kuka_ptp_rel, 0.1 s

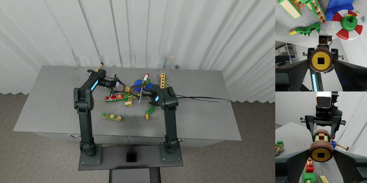R joints 11 130 54 73 -65 153, 409 -13 200, 23 97 -3, 91 -21 36, 51. L joints -6 130 100 -58 64 112, 421 54 214, -10 -89 -44, 91 -26 32, 51. Camera -93 -45 1137, 46 -1 -89, -3 -100 -1

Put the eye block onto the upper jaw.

R: PTP_REL {A1 0.28, A2 0.06, A3 0.32, A4 -0.09, A5 0.02, A6 -0.30}
R: GRIP(35.9)
L: PTP_REL {A1 -0.10, A2 -0.11, A3 -0.17, A4 0.22, A5 0.01, A6 -0.20}
L: GRIP(35.8)
